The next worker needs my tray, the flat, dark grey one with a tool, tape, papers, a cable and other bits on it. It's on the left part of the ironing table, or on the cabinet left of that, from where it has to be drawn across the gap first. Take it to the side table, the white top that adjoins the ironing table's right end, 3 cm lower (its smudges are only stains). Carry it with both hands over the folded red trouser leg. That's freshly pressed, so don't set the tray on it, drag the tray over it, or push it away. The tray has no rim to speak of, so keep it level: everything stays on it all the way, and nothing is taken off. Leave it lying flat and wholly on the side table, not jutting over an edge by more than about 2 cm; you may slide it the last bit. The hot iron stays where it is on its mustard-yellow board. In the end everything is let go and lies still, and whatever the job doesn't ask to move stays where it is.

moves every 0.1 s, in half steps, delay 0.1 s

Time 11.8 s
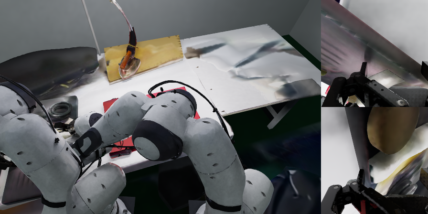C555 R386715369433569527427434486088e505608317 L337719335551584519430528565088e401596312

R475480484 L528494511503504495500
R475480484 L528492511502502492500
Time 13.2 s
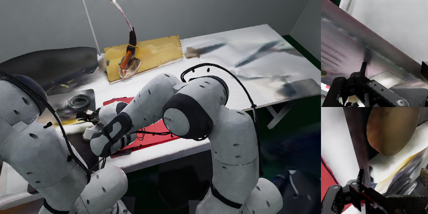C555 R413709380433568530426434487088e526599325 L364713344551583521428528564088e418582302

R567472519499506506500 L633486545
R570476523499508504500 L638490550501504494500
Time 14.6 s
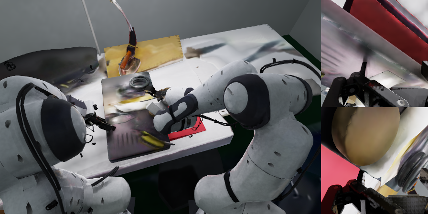C555 R493706417453568556428434520088e565590323 L442712377551583523427527563088e442574287

R571492528497514505500 L642490543
R570492525499514506500 L640488543500502498500
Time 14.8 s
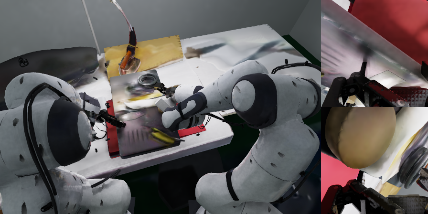C555 R505706421457568559430434525088e570590322 L454712381551583523427528562088e444574288

R570492523499512506500 L642486541
R570494523499510506500 L643486539
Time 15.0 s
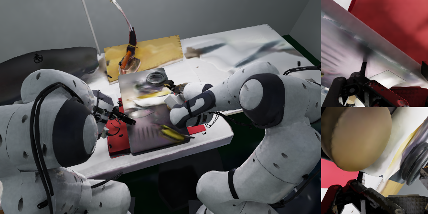C555 R517706425461568562431434530088e575591320 L466712385550584523426527562088e446575291

R572494524498508508500 L645488540
R570494525498506508500 L645486540
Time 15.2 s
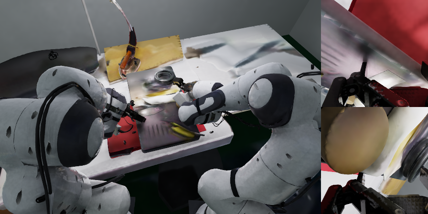C555 R529705429464568564433434533088e581592319 L478712388550584523426527562088e449575294

R570494525499504506500 L645484540503502497500
R568494527497504505500 L643484539
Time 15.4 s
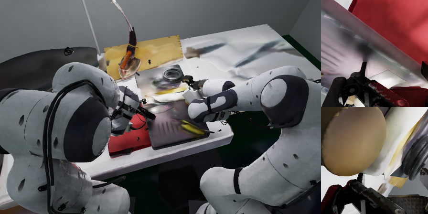C555 R542705433466568565435433536088e588594317 L490712391550584523426527562088e452576298

R566494526497500505500 L643484539
R566496524498498508500 L642484541501502496500
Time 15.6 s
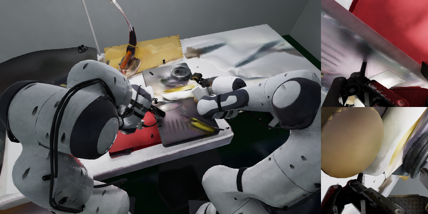C555 R554705436468568566436433538088e596597315 L502712395549584523426527561088e455577302

R568498525498496508500 L644482542
R568500525499494506500 L645482540502502499500
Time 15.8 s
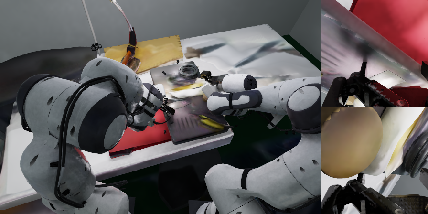C555 R566705440468568566437433538088e605601312 L514712398549584523425527561088e459579306

R565496528497494505500 L642482541
R565496528496494507500 L642480541
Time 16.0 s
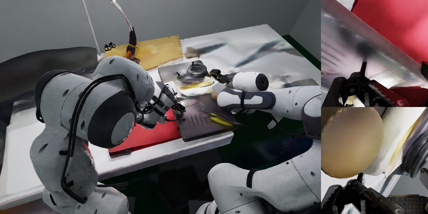C555 R578705443468568566436433538088e613608308 L526712401549584523425527560088e463582311

R565498528496494507500 L640482541
R565498528498494508500 L641482539502502499500
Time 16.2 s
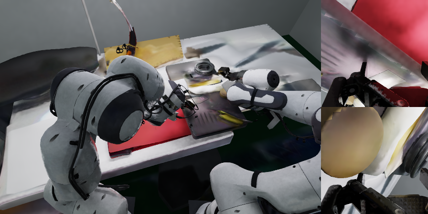C555 R590705447467568566436433538088e620614305 L538711405549584523425527560088e467585315

R566506526499494506500 L641490537
R566514524496494507500 L640496534
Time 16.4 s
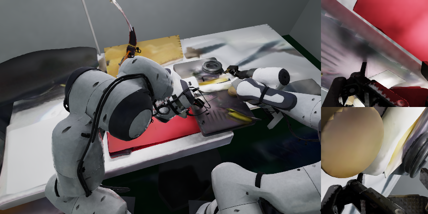C555 R602705450467567566436432537088e624621303 L550712408548584523425527560088e472589319

R565524522496494507500 L638506532
R563526522496494507500 L637508530504500499500
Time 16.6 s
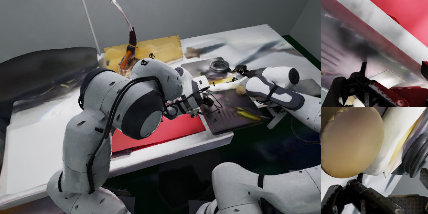C555 R613708452467568566436432537088e627627302 L562714411548585522425527560088e479594322

R563526522496494507500 L637508528
R563524522496494507500 L635508527
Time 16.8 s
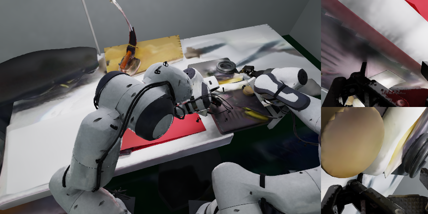C555 R625711454466568566436432537088e629633303 L573717413547585523424527559088e486600325

R556526522496494507500 L627508529
R550528523496494507500 L620508530
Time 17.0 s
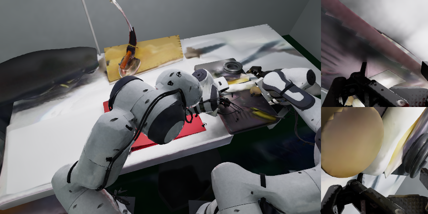C555 R636714456466568565436432537088e630639305 L584720414547585523424527559088e493607326

R536530521496494509500 L609508525
R528530519498494508500 L601510523505502497500
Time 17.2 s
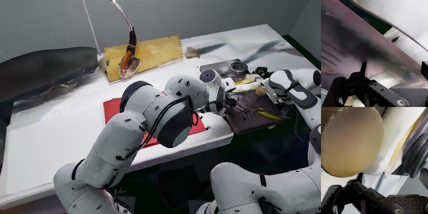C555 R645717458466568565436432537088e630644308 L594723417547585522424526559088e498614327

R513530515498494508500 L586512519505502497500
R505530514496494507500 L576510517505502495500
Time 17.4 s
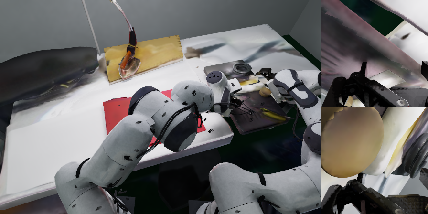C555 R652721460466567566436432537088e629649312 L601727418546586522423526559088e503621328

R489530510496494509500 L561508513505502495500
R479530509496494509500 L550508512505502495500
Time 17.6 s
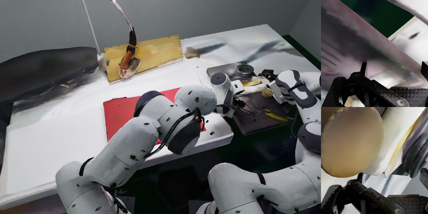C555 R657724461466568566436432537088e627653314 L605731419546586522423526558088e505627329

R470530505498494510500 L539506510503502495500
R466526504496492507500 L533500506501502494500
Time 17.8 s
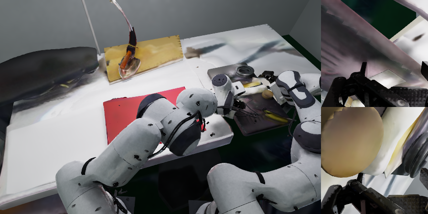C555 R659728461466568566437432537088e626656316 L607735420546586522423527558088e506631329

R464520504496492507500e490500516 L530494503502502492500
R464516505496494507500 L528492503502504492500
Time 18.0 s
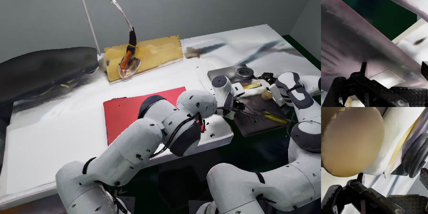C555 R659731461466568565436432537088e625658318 L607737420546586521423527557088e507633330

R464514505498494508500 L528492503502504492500
R464514504498496508500 L526492502501502494500
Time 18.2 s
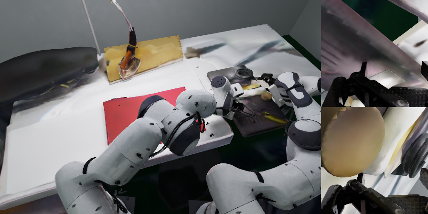C555 R660733461466568565436433537088e625658319 L608738420547586520424529558088e507635331

R500500500500500500500 L500500500500500500500
R500500500 L500500500
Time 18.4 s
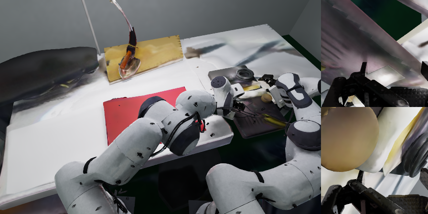C555 R660734461466568565436432537088e625659319 L609739420548586519424530557088e507636332

R507492496 L509492498
R494496499 L507496498
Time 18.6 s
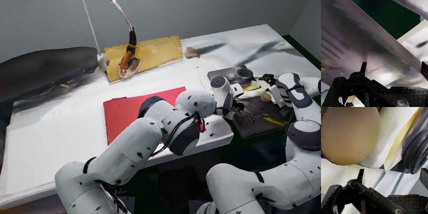C555 R662733461467568566436433538088e625658319 L608739420548586519424530557088e506636332

R491494502 L507496498
R494500501 L507496498
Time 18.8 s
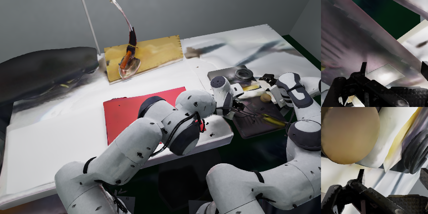C555 R661732461467568566436433537088e625658318 L608739420548586519424530557088e506636332

R494502501 L507496498
R494502501 L507498498
R498500501 L503496497
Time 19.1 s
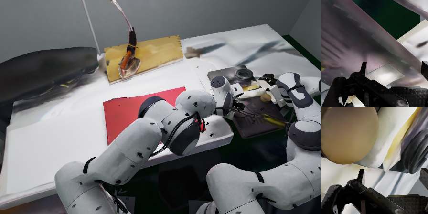C555 R661732461467568566436433537088e625658318 L608739420548586519424530557088e506636332

R501498502 L501494496
R505496503 L497492495
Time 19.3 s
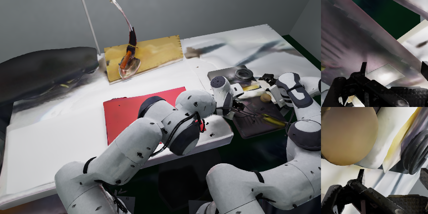C555 R661732461467568566436433538088e625658319 L608739420548586519424530557088e506636332

R507494504 L493490494
R512472501 L487478493
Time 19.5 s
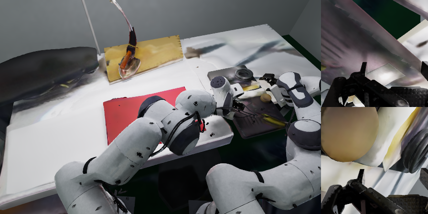C555 R662732461467568565436433538088e625658319 L608738420548585520424530557088e506635332

R515450498 L485466492
R515440487 L483446492
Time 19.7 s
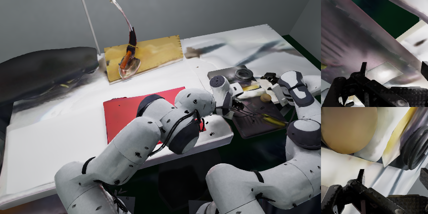C555 R664729461467568566436433538088e624657319 L607736419548585520424530557088e505632331

R513444479 L482436491
R511476447501492494500e524448452 L476436488
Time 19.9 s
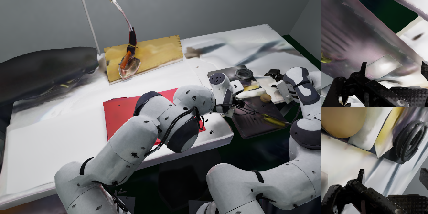C555 R666722460467568565436433538088e625653317 L605730419548585520424530557088e504627330

R509496420501484486500e531442431 L470438487
R513506371500472473500 L459438482
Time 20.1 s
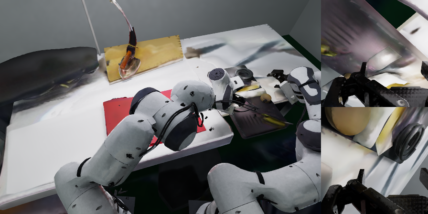C555 R668720454467569564432436535088e628648312 L603723418549585520424530557088e501620329

R512502342499462463500 L450434475
R508500325500460459500 L440428469
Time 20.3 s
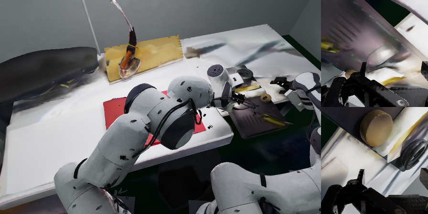C555 R670721440468573560421445526088e632641301 L599716417548585520424530557088e498614327

R503502328502458459500 L437426464
R489510353501462463500e489428392 L435430463
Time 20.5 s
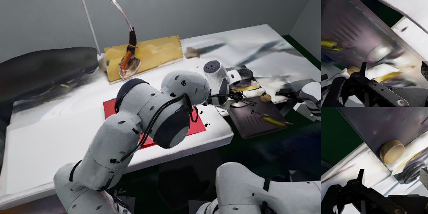C555 R672721421471578555410458512088e634634287 L593709414548585520424530557088e493605324

R482510374502468467500e478434412 L437434464
R455522382501472469500 L444444468
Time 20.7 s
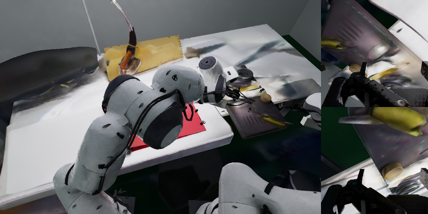C555 R672722405475581552404471499088e633627275 L587701411548585520424530558088e488597319

R436536375501472471500 L449450471
R424546374501474471500 L464468479
